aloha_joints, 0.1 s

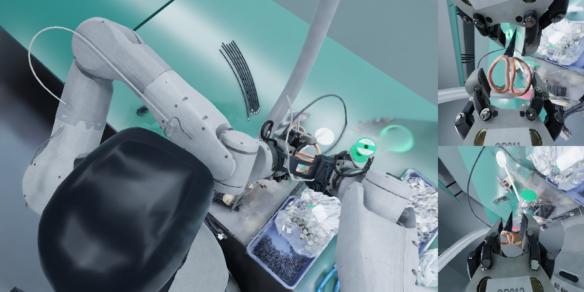R joints 82 -71 -77 -112 163 35 11, 428 -131 271, 40 44 -81, -82 -22 -53, 36. L joints -34 -72 7 -115 8 24 -65, 404 -73 286, 70 -28 -65, -71 -27 -65, 90. Camera 17 -169 1094, 31 28 -91, 67 -74 0
[-0.593, -1.259, 0.125, -2.010, 0.141, 0.415, -1.132, 0.72, 1.427, -1.248, -1.349, -1.954, 2.848, 0.612, 0.199, 0.29]

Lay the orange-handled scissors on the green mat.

[-0.590, -1.199, 0.114, -2.060, 0.128, 0.395, -1.116, 0.67, 1.438, -1.227, -1.365, -1.952, 2.821, 0.625, 0.209, 0.29]
